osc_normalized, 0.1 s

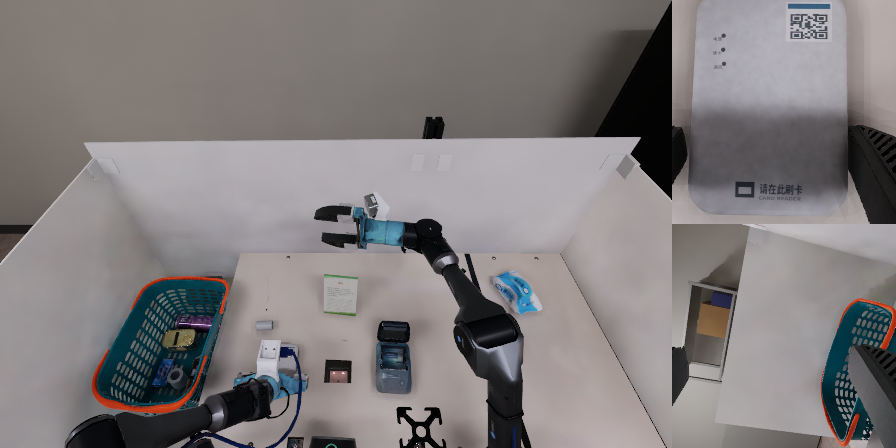R 456 69 471, 18 98 -5, 25 -9 -97, 94. L 211 190 169, 50 1 -87, -2 -100 -2, 93. Camera -128 9 1074, 70 3 -71, 2 -100 -3

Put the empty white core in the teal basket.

[0.000, 0.000, 0.000, 0.000, 0.000, 0.000, -1.00, 0.014, 0.007, 0.072, 0.031, 0.043, 0.032, -1.00]
